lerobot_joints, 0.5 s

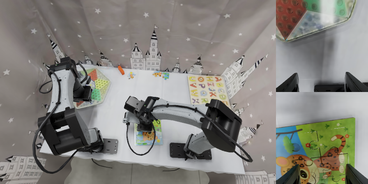R joints 64 88 52 -50 -1 -24, 110 6 47, 2 7 -100, 100 -3 2, 54. L joints 21 76 61 -76 0 21, 189 306 131, -2 0 -100, 0 -100 0, 55. Camera -120 20 827, 47 3 -88, 6 -100 0
{"right_j1.pos": 64.3, "right_j2.pos": 87.8, "right_j3.pos": 51.5, "right_j4.pos": -49.6, "right_j5.pos": -0.9, "right_j6.pos": -23.6, "right_grip.pos": 55, "left_j1.pos": 21.4, "left_j2.pos": 75.6, "left_j3.pos": 61.3, "left_j4.pos": -76.5, "left_j5.pos": -0.3, "left_j6.pos": 21.5, "left_grip.pos": 56}

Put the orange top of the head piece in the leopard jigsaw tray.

{"right_j1.pos": 26.7, "right_j2.pos": 91.0, "right_j3.pos": 53.1, "right_j4.pos": -28.0, "right_j5.pos": -11.2, "right_j6.pos": -24.1, "right_grip.pos": 56, "left_j1.pos": 21.4, "left_j2.pos": 75.6, "left_j3.pos": 61.3, "left_j4.pos": -76.5, "left_j5.pos": -0.3, "left_j6.pos": 21.5, "left_grip.pos": 56}
